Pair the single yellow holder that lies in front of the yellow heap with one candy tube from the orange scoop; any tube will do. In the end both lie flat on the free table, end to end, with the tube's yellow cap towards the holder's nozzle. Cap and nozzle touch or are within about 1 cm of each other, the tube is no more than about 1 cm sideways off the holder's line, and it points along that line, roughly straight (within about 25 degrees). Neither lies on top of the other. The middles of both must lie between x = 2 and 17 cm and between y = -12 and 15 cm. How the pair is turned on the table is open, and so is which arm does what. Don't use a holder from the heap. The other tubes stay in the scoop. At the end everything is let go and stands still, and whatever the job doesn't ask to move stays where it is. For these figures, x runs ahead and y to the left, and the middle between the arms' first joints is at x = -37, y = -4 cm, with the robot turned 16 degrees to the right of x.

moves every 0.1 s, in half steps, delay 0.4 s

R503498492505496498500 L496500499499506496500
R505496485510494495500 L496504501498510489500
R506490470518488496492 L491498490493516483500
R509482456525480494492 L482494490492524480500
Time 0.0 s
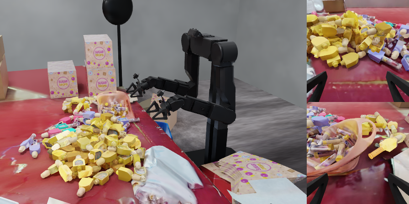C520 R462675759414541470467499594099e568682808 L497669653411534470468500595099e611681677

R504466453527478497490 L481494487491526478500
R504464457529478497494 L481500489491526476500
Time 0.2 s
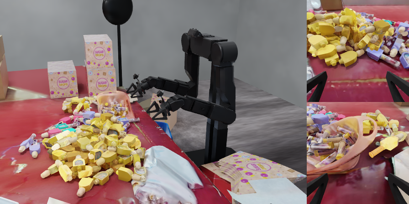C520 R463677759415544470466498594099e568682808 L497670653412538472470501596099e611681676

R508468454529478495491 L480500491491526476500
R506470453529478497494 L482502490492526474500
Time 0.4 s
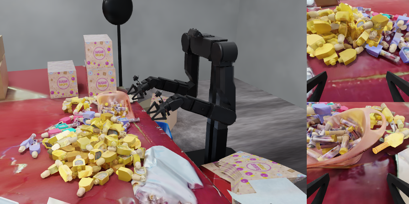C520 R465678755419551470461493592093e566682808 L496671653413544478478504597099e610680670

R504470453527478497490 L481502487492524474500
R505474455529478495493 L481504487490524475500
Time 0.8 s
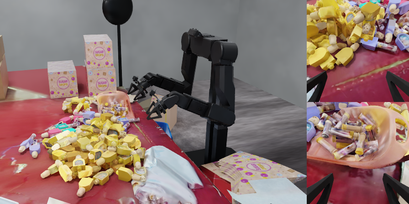C520 R467675746428563470446479582080e554680808 L493670652419559493499511599099e604674655

R500494458530480492491 L483506483490524473500
R499496453529478489494 L482506485493524472500
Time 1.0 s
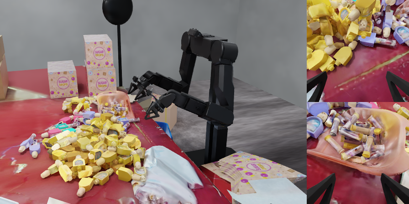C520 R468673741433568470439473575073e548679806 L492670651425566499510513599099e600671649

R496502452526478492490 L483508488493524472500e452434437
R493500470517488495494 L488506487495512483500e475444449
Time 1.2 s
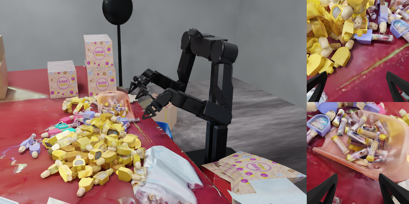C520 R469671737436572473434466567066e542678803 L490670651431572505521514597099e595667643

R496506480525488490500e263282597 L494508481491514482500
R476510502547482499494e287276551 L493512491493522477500
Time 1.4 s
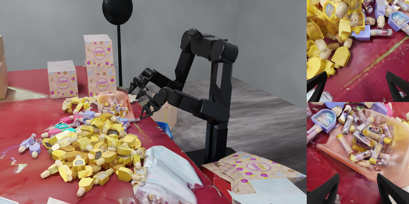C520 R470671733441577477428462557060e535676801 L489670650439579509532514594099e590662638

R479516482548478496493e351316478 L483512488493524472500e444428459
R481524470542478496490 L479504482492522474500e441418456
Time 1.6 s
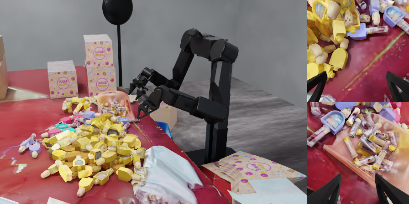C520 R471670726446580475422464551053e525670802 L486670650446583512540513591099e586656633

R480528467536482494494 L486514472486522472500
R485542457532482486490e461438423 L489526483492522470500
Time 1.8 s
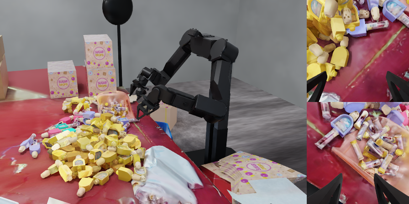C520 R471670724450584478418464545050e506653809 L487671649453587514548512587099e583652629

R469534455532482492494 L486532487493522470500e434436494
R457536477522492499495 L483536500499516478500e442444497
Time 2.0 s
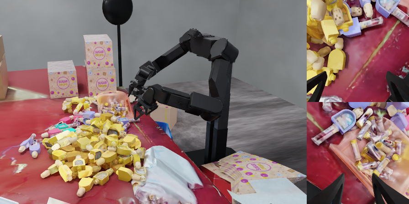C520 R469670721452587486415458531043e492636807 L485671650462591517557509582099e577645626

R468550493511500500500e491476465 L488536492493508485500
R478550507509502499500e491476478 L497540497496506488500
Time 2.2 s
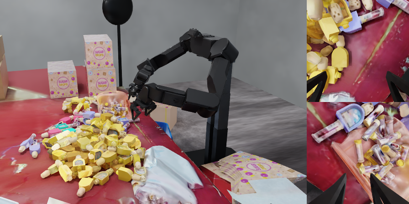C520 R469675718459591493410461520037e488630801 L484671647472595515565507575099e572638623

R479534505510500501500 L497538509500506489500
R479516495 L496530511501504492500e477470498
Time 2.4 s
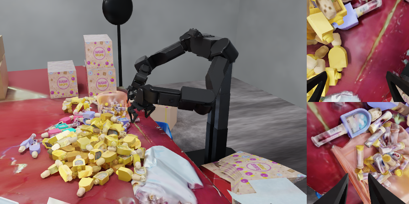C520 R466677713460592499409461510032e485625794 L483674646482597517572501570099e566633623

R487512494 L495518507e480458491
R492514499e493476483 L501510492494502498500
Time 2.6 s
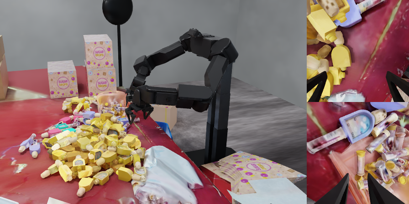C520 R465683713462592501408462508030e485624791 L482676644486598515573500568099e563630623

R494516500e491472482 L506514483
R487508502505498504500 L508524490
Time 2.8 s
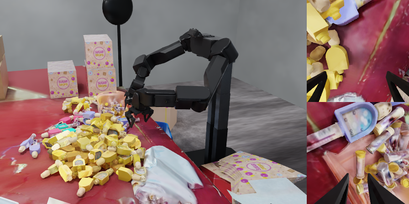C520 R462686714462592503408461508030e484623790 L482680646490598516575497566099e561629624

R488508498 L508526496e493482495
R492514497 L505526498e491478497
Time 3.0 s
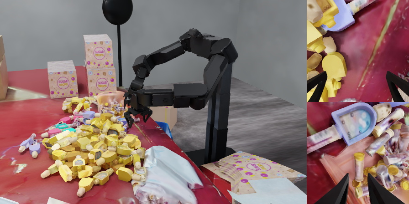C520 R462687713462593502408462508030e484622789 L480681648490598516576497565099e559626623

R496512499 L506516487495500496500
R498508499e496486486 L500502487
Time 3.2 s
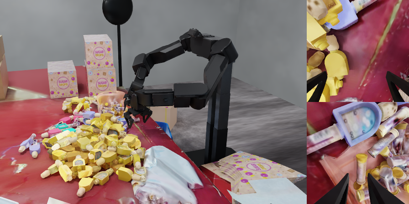C520 R461689714462592503408462507030e483620788 L480682646489598516576498565099e559625623

R501504498e496484486 L501502490
R494496498 L503502491
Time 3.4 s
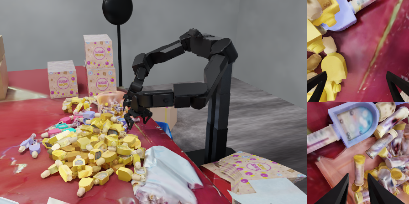C520 R460690713461592502408461507030e483620787 L481685648490598517576497565099e558624623

R494492494 L503502491
R497496497 L503502492
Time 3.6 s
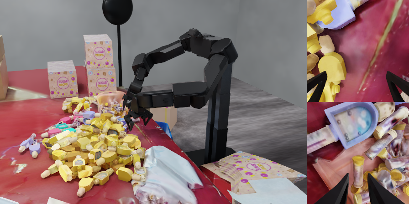C520 R460691713462592502408462508030e483620787 L481686647491598516576496564099e558623623

R497498497 L502502494
hold
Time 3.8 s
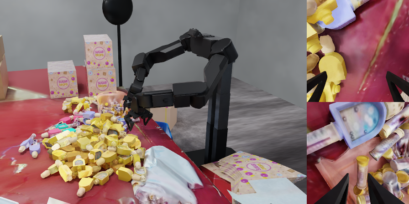C520 R460692714463593503408462507030e483619786 L481685647491598516576497564099e558623623

hold
hold
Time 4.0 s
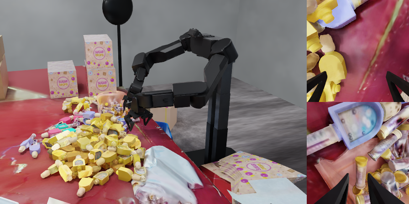C520 R460691713462593503408462507030e483619786 L481686647491598516576497565099e558623622

hold
hold
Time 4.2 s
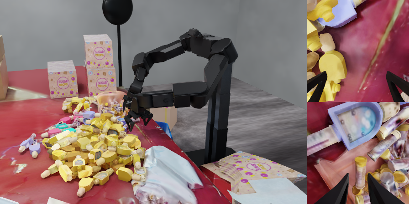C520 R460691713462592503408462507030e483619785 L481686646491598515576497565099e558623622

L497514497
L496530494
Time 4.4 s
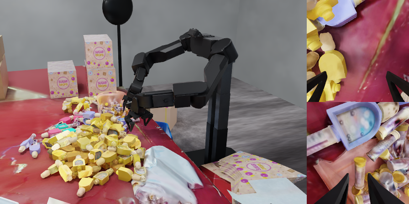C520 R460691713462592503408462507030e483618785 L481686646491598515576497565099e558623622

R497504503 L501534498
R494508506500504500500 L501530509
R489518507e499492491 L502526520
R490528505e500494487 L505522523
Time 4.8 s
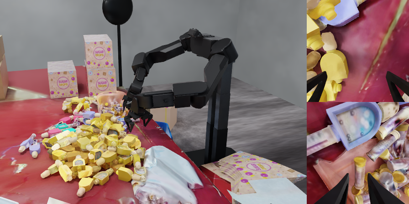C520 R460691713462592503408461507030e483618785 L481687645490598514576498566099e558623622

R490522505 L510524525
R492518504 L514530526503504497500
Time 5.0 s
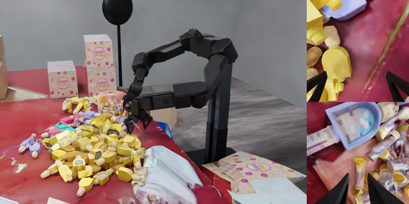C520 R459691713461592503408461507030e483618785 L481689642489599514575499567099e558623622

R497516503 L517530525503504497500
R501516504 L517526525
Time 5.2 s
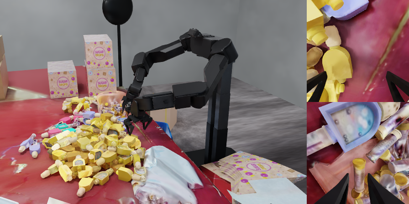C520 R458693714462592503408462509030e483618784 L480689642489598513574499567099e558623623

R504512501 L513520524
R504510501 L509516522
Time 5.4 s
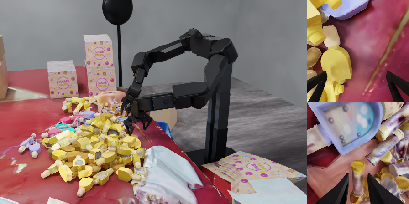C520 R457695714461592504408461509030e483618783 L481691642489599513575499567099e558624623

R506508502 L509514518
R506508502 L509514516
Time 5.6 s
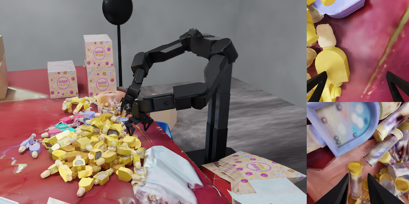C520 R456695714461592504409461509030e483618783 L482692643490599514575499567099e558624623

R506508502 L509514516
R506508502 L509514516
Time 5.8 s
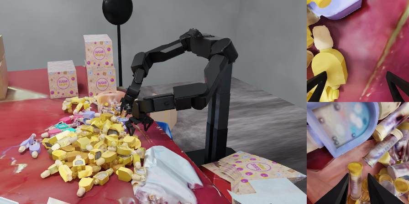C520 R456695714461592504409461509030e483618783 L482693644489598514575499566099e558625623

R506506502501500498479 L508514513501502496460
R506506502501500498479 L507514509501500496460
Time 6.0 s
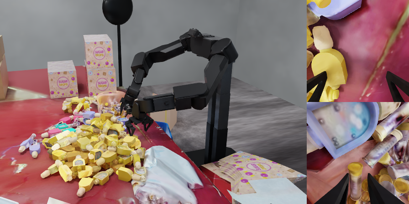C520 R456695714461592504409460509030e483618783 L482693644489598514575499566099e558625623

R504506501501500498491 L508512507501500496460
R504506501501500498493 L507512509501502496465
